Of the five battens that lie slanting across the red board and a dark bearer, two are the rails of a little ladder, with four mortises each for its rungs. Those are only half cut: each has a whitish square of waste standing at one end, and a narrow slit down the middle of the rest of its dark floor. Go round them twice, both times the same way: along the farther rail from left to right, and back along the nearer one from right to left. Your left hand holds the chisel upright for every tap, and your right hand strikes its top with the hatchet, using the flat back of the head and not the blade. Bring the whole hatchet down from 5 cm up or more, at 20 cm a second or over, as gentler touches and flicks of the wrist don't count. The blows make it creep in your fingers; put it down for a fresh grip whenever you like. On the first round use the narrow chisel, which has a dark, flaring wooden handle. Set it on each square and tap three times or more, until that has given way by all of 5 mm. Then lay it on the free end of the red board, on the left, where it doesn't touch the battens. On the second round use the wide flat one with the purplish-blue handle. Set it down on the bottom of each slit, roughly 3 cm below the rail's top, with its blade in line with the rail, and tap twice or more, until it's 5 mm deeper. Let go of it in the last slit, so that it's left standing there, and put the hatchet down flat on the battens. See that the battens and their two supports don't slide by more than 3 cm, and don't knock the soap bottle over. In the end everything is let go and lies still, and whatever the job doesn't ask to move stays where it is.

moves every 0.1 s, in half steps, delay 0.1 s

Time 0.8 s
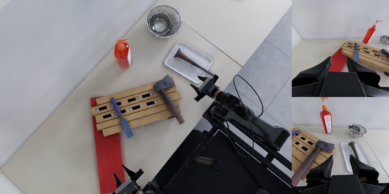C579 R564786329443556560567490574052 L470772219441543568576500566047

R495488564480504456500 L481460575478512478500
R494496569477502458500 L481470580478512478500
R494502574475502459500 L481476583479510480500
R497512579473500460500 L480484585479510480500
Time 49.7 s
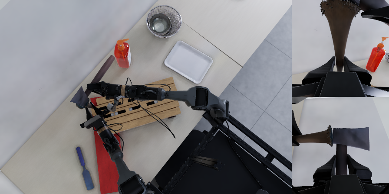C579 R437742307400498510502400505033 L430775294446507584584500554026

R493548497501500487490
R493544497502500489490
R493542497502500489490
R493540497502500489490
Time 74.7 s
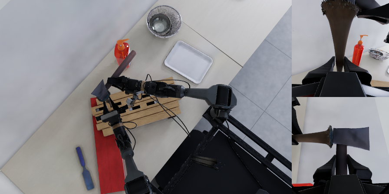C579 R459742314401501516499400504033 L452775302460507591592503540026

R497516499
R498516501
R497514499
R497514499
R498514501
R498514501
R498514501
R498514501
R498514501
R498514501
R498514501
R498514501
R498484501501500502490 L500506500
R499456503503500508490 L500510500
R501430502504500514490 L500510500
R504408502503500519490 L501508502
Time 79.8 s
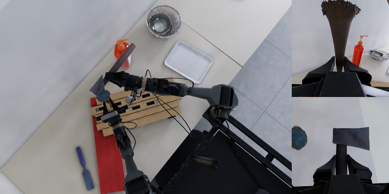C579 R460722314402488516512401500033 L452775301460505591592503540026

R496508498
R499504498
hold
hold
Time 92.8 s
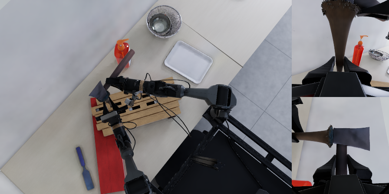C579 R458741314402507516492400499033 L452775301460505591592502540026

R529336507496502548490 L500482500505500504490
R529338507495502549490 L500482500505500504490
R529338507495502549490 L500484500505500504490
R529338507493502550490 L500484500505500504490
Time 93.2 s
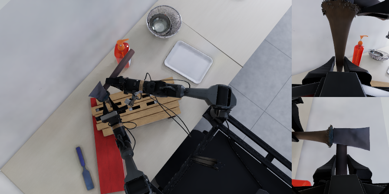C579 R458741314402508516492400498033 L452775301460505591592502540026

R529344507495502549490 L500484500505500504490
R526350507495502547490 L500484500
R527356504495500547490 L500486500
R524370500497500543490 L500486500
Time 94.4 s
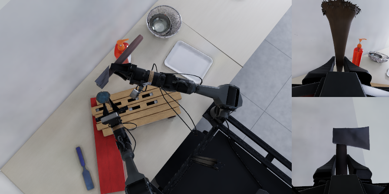C579 R468706319404481521519402499033 L452770300460501592592503540026

R539432512506506516490 L504446492513500506490
R542432513504504514490 L503456493511500505490
R547430512504506514490 L502462496511500505490
R542438513503504512490 L502464496509500503490
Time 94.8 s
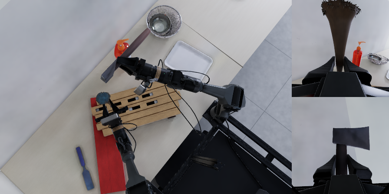C579 R475694321406474523526403496033 L453766299460498592591503540026

R545448513504506507490 L502466499508500504490
R547456517501508502490 L501466497508500504490
R544480519499508491490 L502468499508500504490
R539500522496510483490 L502470499508500504490
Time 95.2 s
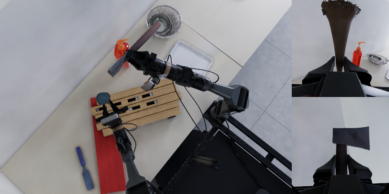C579 R483684323408471526529404495033 L453766299460497592591503540026

R536518522494510477490 L502474499507500503490
R533530521492510474490 L501478502507500503490
R533536521492508474490 L512484507504502502490
R537536519492508474490 L525490512503506501490
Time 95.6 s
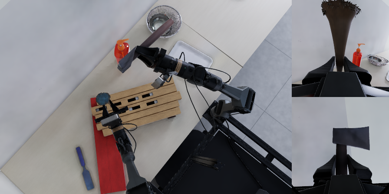C579 R492684326407483532517402497033 L453763298460495591591503540026

R536536514494506473490 L549494523500512500490
R537538509492506474490 L568496529499516498490
R527552508493504471490 L582498532497518499490
R516566506490504471490 L587500533496520498490
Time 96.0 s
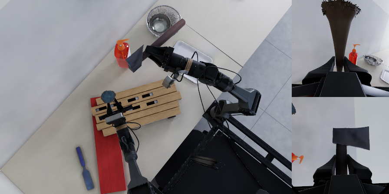C579 R501688328407498536502400502033 L461762302465494594594503535026

R500584507489502469490 L588502530494520499490
R490602507488500465490 L587502529494520499490
R486616507487500463490 L589504525494520499490
R486622507486500461490 L588504523494520499490
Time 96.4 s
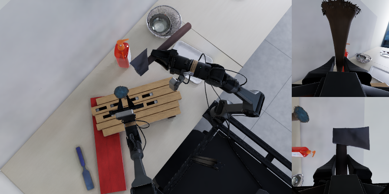C579 R506697327408515536487401507033 L475762306476496597597503524026

R492618506487500463490 L575512519494516499490
R497612502487500463490 L561518519492514498490
R503602501488500467490 L537528516492508498490
R504590499490500471490 L520536515490504499490
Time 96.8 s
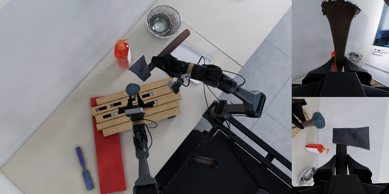C579 R508713326413536535468407515033 L487762309485497599599503515026

R502578499491500475490 L509540513490502499490
R498568501493500478490 L503536512492502498490
R496560501495500482490 L502530511492502498490
R494554502494500484490 L503524508493500497490
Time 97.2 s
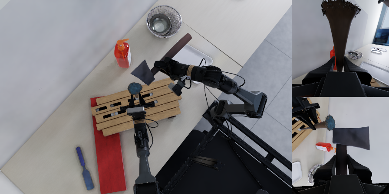C579 R512722325418547533457412519033 L488765310486500599599503514026

R494550502496500486490 L503522508494500499490
R491546501497500488490 L503522508494502499490
R491544501497500488490 L503522508494502499490
R491544501497500488490 L503520508
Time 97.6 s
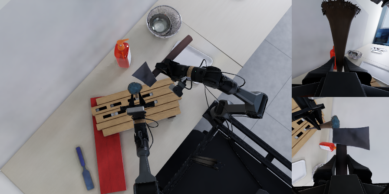C579 R513725325420552532453414521033 L488766310486500599599503514026

R492544503497500488490 L503518508
R491544504497500488490 L503518508
R488538503498500489490 L502518506
R485534503499498491490 L503516505
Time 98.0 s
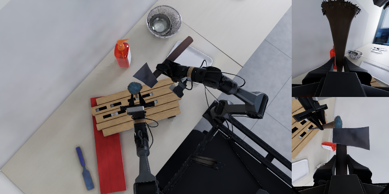C579 R515728324422554531450416522033 L488767310486501599599503514026

R485530503498498494490 L502510503
R483530504498500494490 L503506501
R484530506500500493490
R484528506500500493490
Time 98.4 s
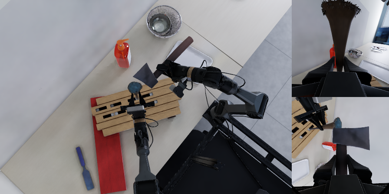C579 R515728324423555531450416522033 L488769311486502599599502514026

R484526506
R486520504
R488512503
R492504503
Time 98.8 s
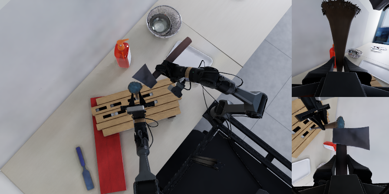C579 R514731325424558531447418523033 L488769311486502599599503514026

R498496501
R500494500
R502496499
hold
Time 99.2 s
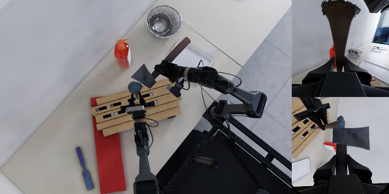C579 R513732325424558531447418523033 L488769311486502599599503514026

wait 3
R493494500502498506490
R483492504503498512490 L501500502
R466486506509496525490 L501504502501500502490
R453482505512496535490 L502508503
R450474500515494543490 L501514504
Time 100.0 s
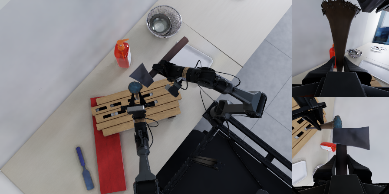C579 R509732326420551532453414520033 L489769311486502599599503514026

R451466499515494548490 L499522506499500503490
R469468497512496535490 L498516504
R478460493514496539490 L499518506498498501490
R483458492513496542490 L499518506497498502490
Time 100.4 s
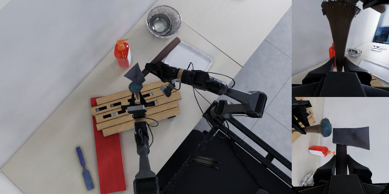C579 R502731327411532533470405513033 L489771312486503599599503513026

R488462493512496535490 L498516504
R493460493512496535490 L495512503
R498460489512496535490 L493508504
R501458487513496537490 L493508504500498500490
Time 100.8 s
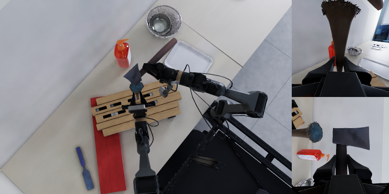C579 R498728326407516533486401507033 L490774312487505599599504513026

R506458487511496538490 L493510504
R510456486510496537490 L495510503
R511458488510496532490 L495510503
R512462489507498524490 L494510502
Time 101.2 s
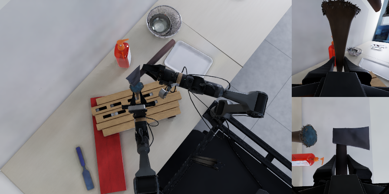C579 R497726325405499531501400502033 L489774312487504599599504513026

R513466491506498520490 L494510502
R510472493504500514490 L495510503
R509476496504500509490 L495508503
R509478499503500508490 L494508502
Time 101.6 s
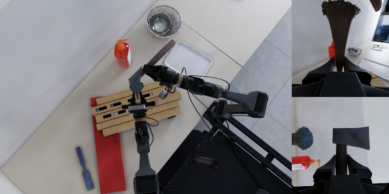C579 R498724323405492530508400500033 L489774313487503599599504513026

R509480499502500506490 L496508501
R509480499502500506490 L497508499
R509482499502500506490 L497508499
R506486498 L497508499
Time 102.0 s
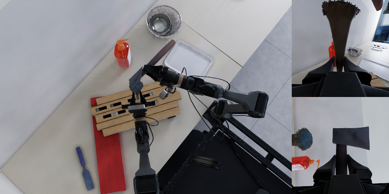C579 R498723323405491530509400499033 L489774313486503599599504513026

R503492501 L497506499
L499506498
L500506500
L500506500
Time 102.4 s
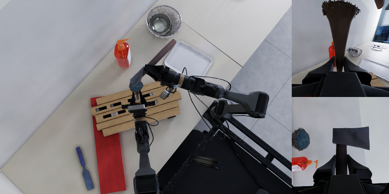C579 R499721323405488529512401499033 L489774313486503599599504513026

L500506500
L500506500
L500504500
L500506500
L500504500
L500504500
L500504500
L500504500
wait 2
R493536504497502492490
R485614513492502477490
R483686518489504462490
R488696518487504458490
R492642513489504469490
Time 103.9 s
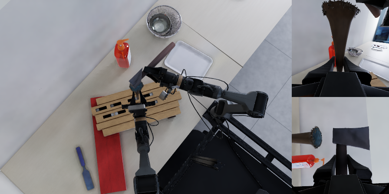C579 R498736324405499531502400502033 L489774313487503599599504513026

R497566507496502486490
R498552504503500483490 L501494497
R497550502502500484490 L501494497
R497550502501500483490 L501494497
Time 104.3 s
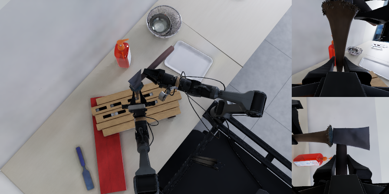C579 R498742325405502532500400506033 L489775313487505599599504513026

R497552502501500483490 L501496497
R497550502501500483490 L499496498
R497546502502500484490 L499496498
R497544502502500484490 L499496498
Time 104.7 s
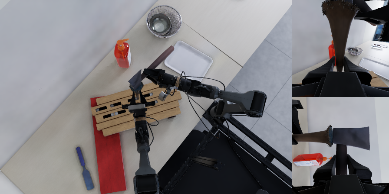C579 R498742325405502532500400506033 L489775313487505599599504513026

R497542502500500486490 L499496498
R497540502500500486490 L499496498
R497538502500500486490
R498536504501500487490
R498536501501500487490
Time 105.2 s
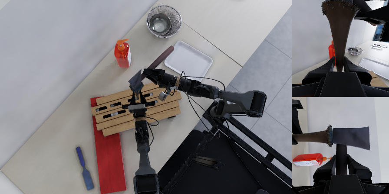C579 R498742325405501531500400506033 L489775313487505599599504513026

R498534501499500488490
R498532501499502488490
R498530501499502488490
R498528501501500490490
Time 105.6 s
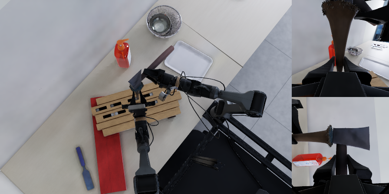C579 R498742325405501532500400505033 L489775313487505599599504513026

R499526503499500491490
R501524502499500491490
R501520502500500493490
R501520502500500493490
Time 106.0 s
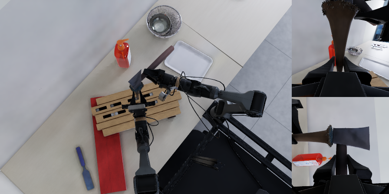C579 R498742325405501531500400505033 L489775313487505599599504513026

R501518502500500493490
R503516501500500493490
R503516501500500493490
R501518502500500493490
R501518502500500493490
R501518502500500493490
R501516502500500493490
R503516501500500493490
R503516501500500493490
R501516502500500493490
R501490502502500499490 L500504500
R501460502503500505490 L500510500
R504434502505500511490 L500510500
R506418501506502516490 L501508502
R508404502506502520490 L501508502
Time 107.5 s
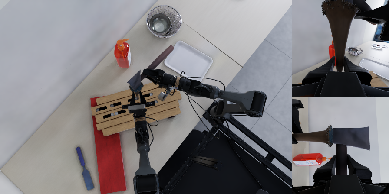C579 R498742324405503531498400504033 L489775313486504599599504513026

R511392502507502524490 L501508502
R514392503505502528490 L504508502
R516384502505502533490 L504508502
R517376501505500535490 L504508502
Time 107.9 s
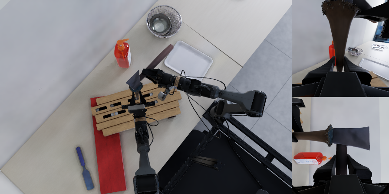C579 R497741325405507531494400502033 L489775313486504599599503514026

R519372499504500538490 L504508502
R521366498503500541490 L504508502
R522362500505502543490 L502506503
R523358499503502544490 L502506503
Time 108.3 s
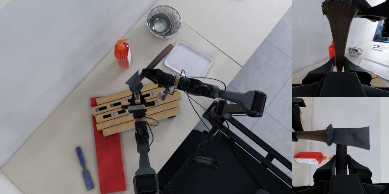C579 R497741325405508531492400501033 L489775313486504599599503514026

R523358499504502545490 L502506503
R523354499502500547490 L501504502
R524354496502500547490 L501504502
R524354496502500547490 L501504502
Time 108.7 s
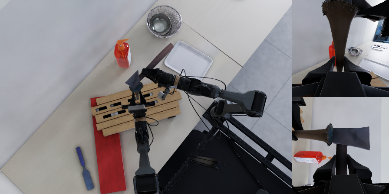C579 R497741325405509531491400501033 L489775313486503599599504514026

R524354496503500548490 L501504502
R524356496503500548490 L501504502
R524354496503500548490 L501504502
R524354496503500548490
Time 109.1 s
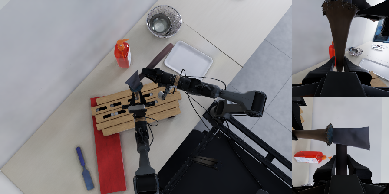C579 R497741325405509531490400501033 L489775313486503599599504514026

R522356493503500548490
R520360487503498548490
R518368483502496547490
R518374483501496545490
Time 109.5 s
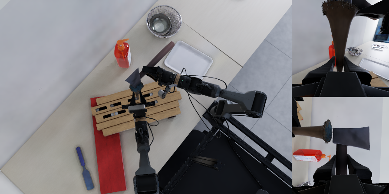C579 R498739327406509533490400500033 L489775313486503599599504513026

R517378482501496545490
R517380482501496545490
R515380483501496545490
R515388483502496542490
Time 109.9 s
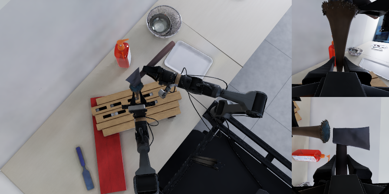C579 R498737327406507533493400500033 L489775313486503599599504513026

R510408486502496535490
R508440490504498524490
R501470494503498515490
R498494497502498506490
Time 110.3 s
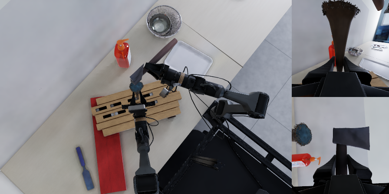C579 R500724325406492532508400500033 L489775313486503599599504513026

R496504501
R496510501
R496512501
R496512501
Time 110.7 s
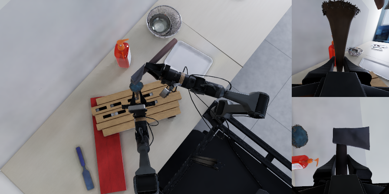C579 R500722325406489532511401500033 L489775313486503599599504513026

R497510502
R497506502
hold
hold
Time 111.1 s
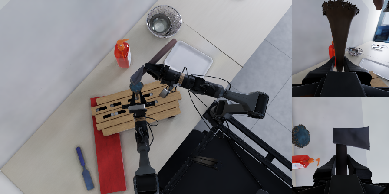C579 R499724325406490531510400499033 L489775313486503599599504513026

hold
hold
R492552503498500489490
R484652506490500468490
R486698504487500458490
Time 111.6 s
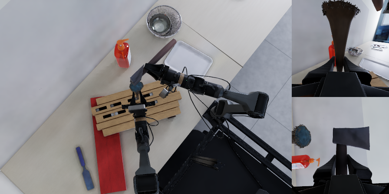C579 R499726325405491531509400500033 L489775313486503599599504513026

R489664505488502465490
R495596503494502477490
R498546501502500484490
R497546499503500483490
